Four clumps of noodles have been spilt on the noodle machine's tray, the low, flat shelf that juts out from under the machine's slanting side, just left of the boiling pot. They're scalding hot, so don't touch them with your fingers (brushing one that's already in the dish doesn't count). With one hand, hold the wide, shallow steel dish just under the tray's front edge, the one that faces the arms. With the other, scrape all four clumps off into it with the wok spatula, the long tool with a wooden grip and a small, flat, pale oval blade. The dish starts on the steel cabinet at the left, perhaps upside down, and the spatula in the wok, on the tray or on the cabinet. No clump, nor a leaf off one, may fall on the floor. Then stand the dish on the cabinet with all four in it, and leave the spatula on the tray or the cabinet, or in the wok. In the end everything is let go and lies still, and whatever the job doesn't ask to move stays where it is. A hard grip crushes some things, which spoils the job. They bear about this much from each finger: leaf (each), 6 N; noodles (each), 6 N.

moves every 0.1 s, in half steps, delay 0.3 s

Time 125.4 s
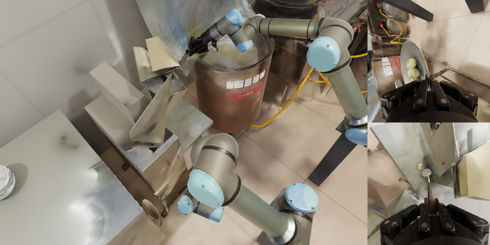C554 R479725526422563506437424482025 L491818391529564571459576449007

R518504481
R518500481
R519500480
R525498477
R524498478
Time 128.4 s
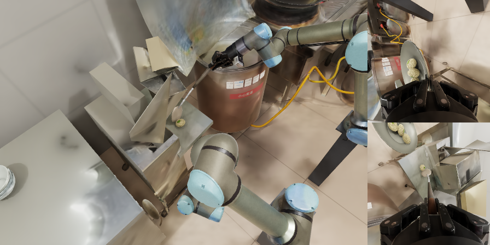C554 R508729499423563506437425482025 L491818391529564571459576449007

R524500478
R525498477
R522498480
R522498480
R524500478
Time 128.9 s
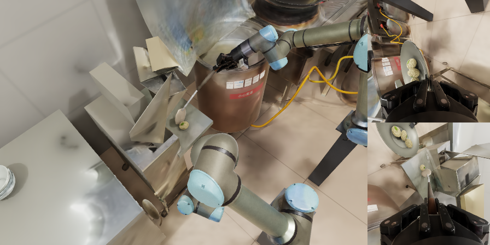C554 R514729495423563506437425482025 L491818391529564571459576449007

R525500477
R524500478
R522498480
R524498478
R524500478
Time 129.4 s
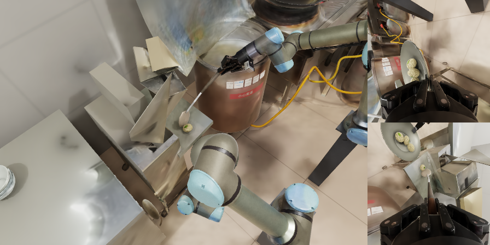C554 R519729490423563506437425482025 L491818391529564571459576449007

R524500478
R522500480
R524498478
R525500477
R524500478
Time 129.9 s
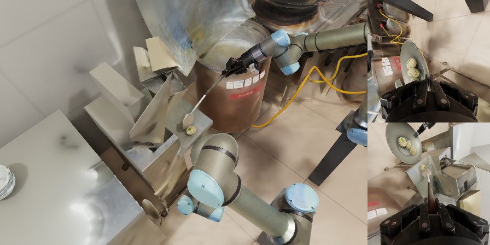C554 R524729485423563506437425482025 L491818391529564571459576449007

R522500480
R522498480
R525498477
R524500478
R522496480
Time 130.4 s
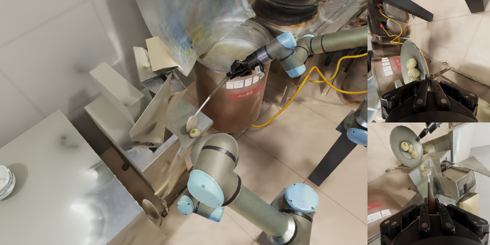C554 R529729481423563506437425482025 L491818391529564571459576449007

R521490481
R522486480
R521488481
R514448488
R506406494
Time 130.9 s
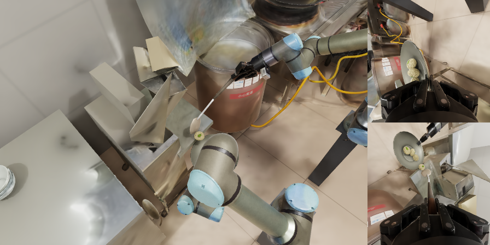C554 R534727476423563506437424482025 L491818391529564571459576449007

R500418500
R500466500
hold
hold
hold
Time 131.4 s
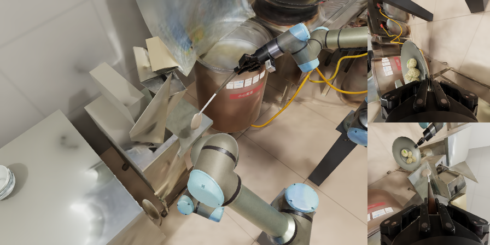C554 R537715474423563506437424482025 L491818391529564571459576449007

L515496473500496497494
L549490425497488494494
L564486407497486494494
L542488441497492497494
L511496483
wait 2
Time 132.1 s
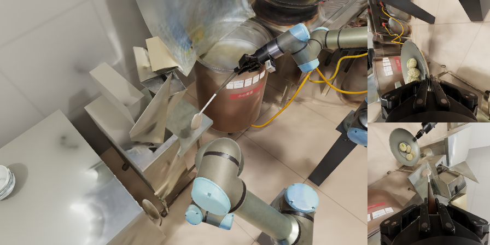C554 R537715474423563506437424482025 L499817379527564572465576445007

hold
L494492494500498500494
L484474482500492500494
L468448464499484501494
L459422444499476501494
L456402425496468502494
L461386408497464500494
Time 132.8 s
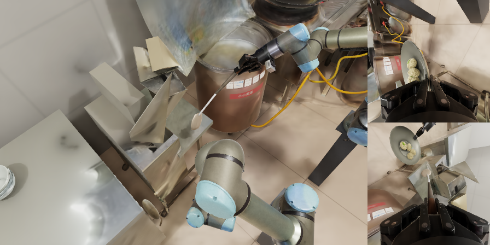C554 R537715474423563506437425482025 L498814376525564572467576444007

L471378397496460502494
L483376390497458500494
L500380387496456502494
L516388391497458500494
L529400400497460500494
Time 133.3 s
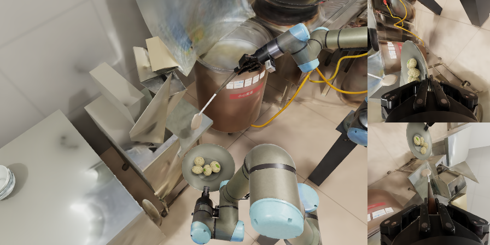C554 R537715474423563506437425482025 L490790358505566575482574435007

L533416416497464500494
L535434431497470500494
L531452450497478500494
L522472468499486499494
L508488486500494500494
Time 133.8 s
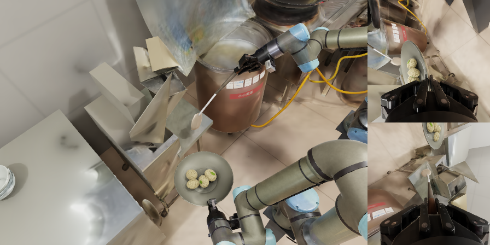C554 R537715474423563506437425482025 L494767335482568571503573431007

L501498496
hold
hold
hold
L487496496500498500494
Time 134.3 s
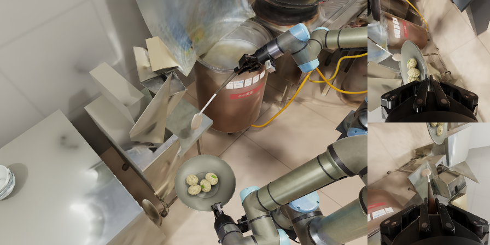C554 R537715474423563506437425482025 L498762330476569569509572431007

L452488490497492500494
L399478476494486497494
L345472466493480496494
L301468457494474497494
L268470456494468500494
L244476458496462502494
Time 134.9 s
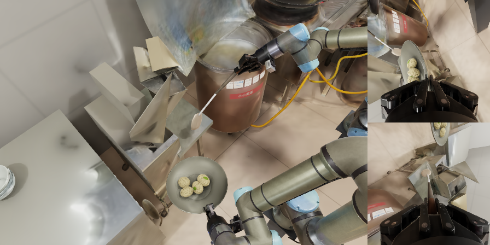C554 R537715474423563506437425482025 L486759327473570566513571431007

L233484461499458501494
L232494465502458504494
L242500472506458506494
L263508482507460507494
L293514488510464507494
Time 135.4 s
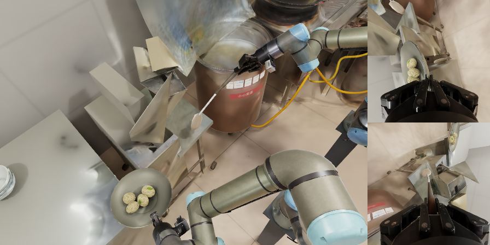C554 R537715474423563506437425482025 L431754317456572554532569435007

L333518493509470508494
L375516494509478505494
L425510498504486504494
L466504501501494501494
L493502502
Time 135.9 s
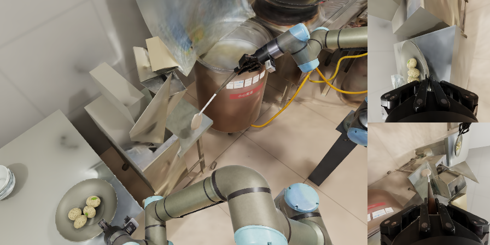C554 R537715474423563506437425482025 L383756314438566543545575451007

hold
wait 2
R504508507496504502490
R516532526485512505490
R538562553472522509490
R560590574458532515490
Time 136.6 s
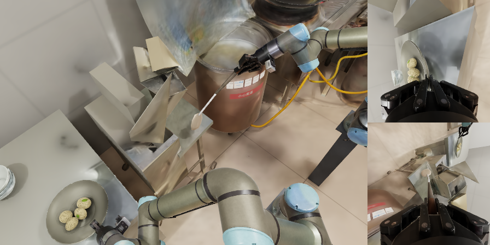C554 R537715474423563506437424483025 L377757314436564542546576454007

R584604580448540520490
R601606574441544521490
R613596558438546524490
R614580540441544527490
R608562520446540528490
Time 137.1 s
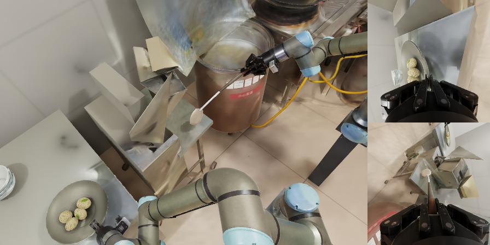C554 R546729486419558507443419512025 L377757314436564542546576454007

R594542506452534524490
R571526495462526519490
R544512495478516512490
R517506497492506506490
hold
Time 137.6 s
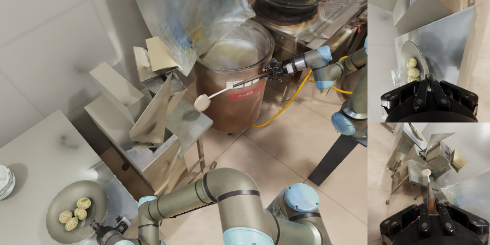C554 R573747494411544512474429565025 L377757314436564542546576454007

hold
hold
hold
R497500500497500500490
R487506505493502499490
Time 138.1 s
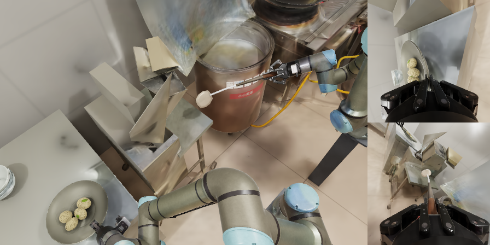C554 R577749494410541514480433571025 L377757314436564542546576454007

R475518509487506496490
R459530514484512493490
R445536514480516492490
R432542513476520494490
R422546512474522495490
R417550506474524498490
R412548499476524499490
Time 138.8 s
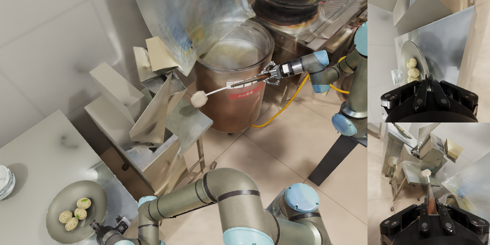C554 R568754496413546516484442580024 L377757314436564542546576454007

R412548491476526502490
R415544488477526503490
R423542482480524506490
R434534482483518506490
R451528481489514506490
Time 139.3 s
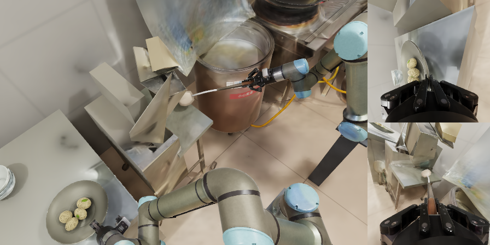C554 R549765496417551522500460591024 L377757314436564542546576454007

R471516489493510504490
R489508495
hold
hold
hold
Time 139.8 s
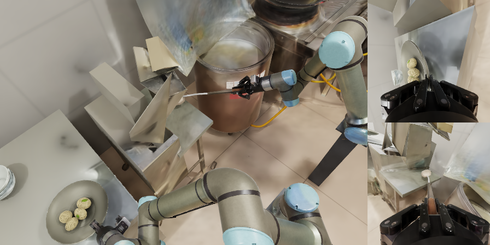C554 R537771493418550527513470594024 L377757314436564542546576454007

hold
R496502499
R484508493496504502490
R467518485490510504490
R451526473486516509490
R440534462482520513490
R432538449479524516490
R428542439475526520490
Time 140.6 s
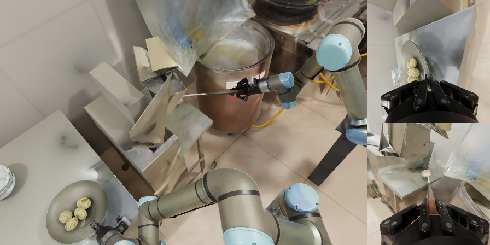C554 R533773491418549529517473595024 L377757314436564542546576454007

R429544427475528523490
R434548418472526526490
R444548414472526526490
R454546412472522529490
R465540417475520526490
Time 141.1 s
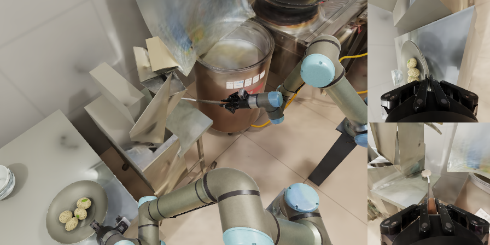C554 R518782478417542537538494592024 L377757314436564542546576454007

R476534427478516523490
R485526444483512517490
R491518463489508512490
R495508485494504506490
hold
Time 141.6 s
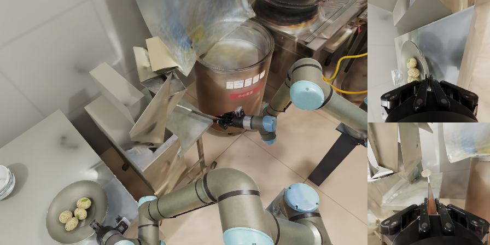C554 R509791459416534543551521583024 L377757314436564542546576454007

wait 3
R501506501 L499506501
R501512501 L499514501
R501514501 L500518500
R500514500 L500522500
R500512503 L500520500
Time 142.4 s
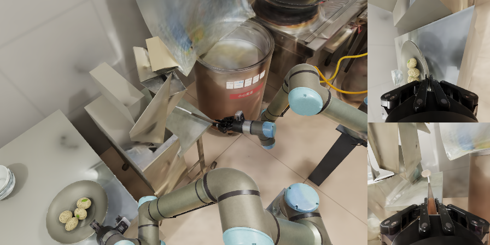C554 R508793456416532544552526581024 L376757314436564542546576454007

R500512503 L500520500
R501508501501500501490 L500518500503500500494
R500508500 L500516500
R500508500 L500516500
R500508500 L500514497
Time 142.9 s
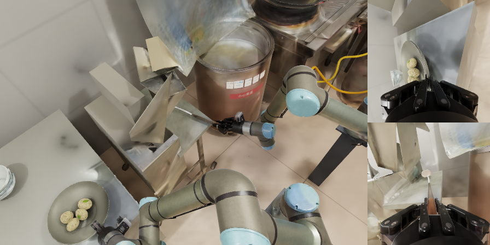C554 R508796457416532544552526581024 L376760314436564542546576454007

R500508500 L501514499
R500506500 L501512499
R500506500501502499490 L501512499
L500512500
R500504500 L500510500
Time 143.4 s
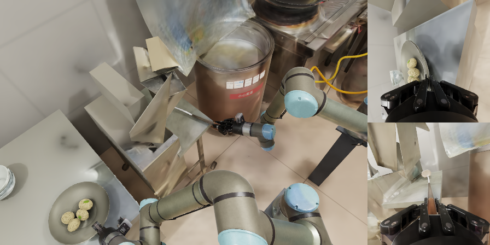C554 R508798457416531544552526581024 L376762314435564542546577455007

R500506500 L500510500
R500506500 L501510499
R500506500 L501512499
R500504500 L501512499
R500504500 L500512500
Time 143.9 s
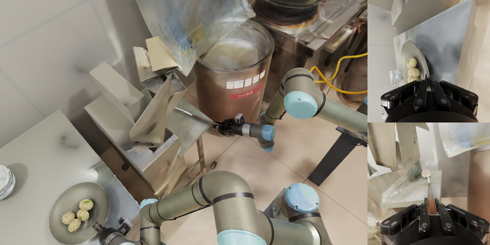C554 R508799457416531545553525581024 L376763314435564542546577455007

R500504500 L500510500
R500504500 L500510500
R500506500 L500512500
L501510499
L501508499
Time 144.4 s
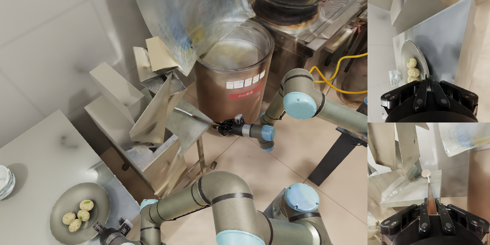C554 R508800457416531545553525581024 L376764314435564542546577455007

L501506499
R500500500501500501531 L500506500501500499522
R500500500501500501531 L500506500501500499522
R500500500501500501531 L500504500501500499522
R500502500500500500523 L501504499499500499512
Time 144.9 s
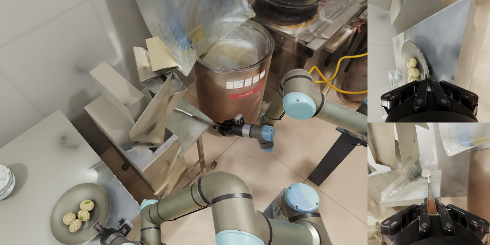C554 R508800457416531545553525581024 L376765314435564542546577455007

R500502500500500500510 L501504499
hold
hold
hold
hold
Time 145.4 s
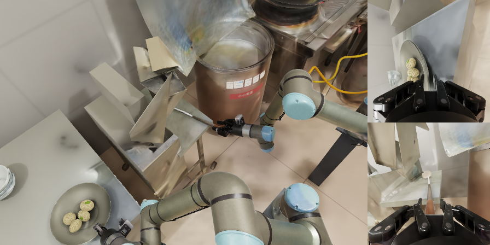C554 R508800457416530545553525581055 L376766313436564542546576455029

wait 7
R520472488 L524476484
R542444476 L546454469
R557420469 L564434456
R557420469 L564436456
R557420469 L564436456
R557420469 L564436456
R536448482 L540458472
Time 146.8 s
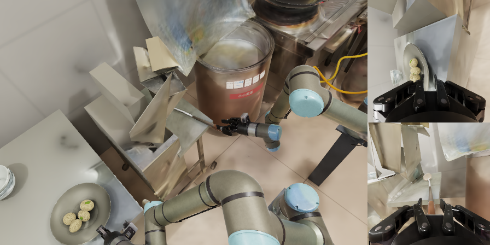C554 R514793453416531545553525581055 L383759309436564542546576454029

R515476493 L518482487
hold
hold
hold
hold
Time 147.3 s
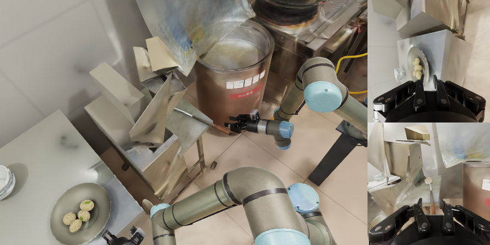C554 R524780448416530545553525581055 L394748302436564542546576454029

hold
hold
hold
hold
hold
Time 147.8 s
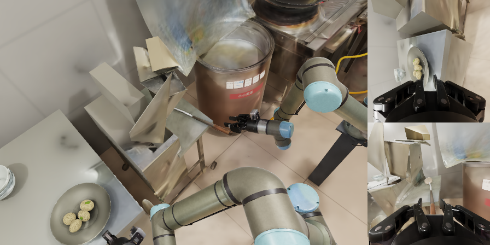C554 R524780448416530545553525581055 L394748302436564542546576454029

hold
hold
hold
hold
